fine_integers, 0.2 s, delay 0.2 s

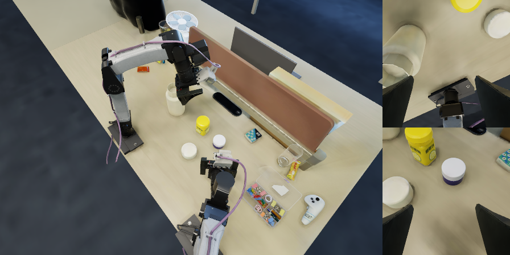R 229 -111 133, 64 72 -27, 74 -67 0, 87. L 277 174 242, 16 -15 -98, -54 -84 4, 87. Camera -23 -273 877, 30 41 -86, 79 -61 -1
22898,-11118,13342,-19825,-8852,-15071,8650,27741,17378,24222,29034,-8447,2994,8660

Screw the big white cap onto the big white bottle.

22903,-11115,13351,-19815,-8832,-15087,8700,25683,13481,20362,30376,-5692,1776,8700
